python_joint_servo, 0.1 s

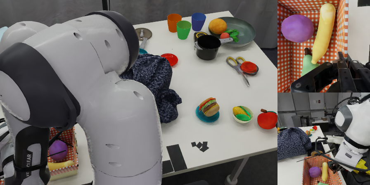R joints -6 13 46 -151 -61 147 5, 313 241 82, 22 -23 -95, -98 -3 -22, 6. Camera -175 33 965, 64 -17 -75, -25 -97 0
arm.servo_j([-0.109, 0.234, 0.804, -2.634, -1.068, 2.567, 0.090])
arm.gripper.move(0.006)

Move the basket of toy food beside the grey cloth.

arm.servo_j([-0.099, 0.259, 0.792, -2.598, -1.077, 2.534, 0.094])
arm.gripper.move(0.004)
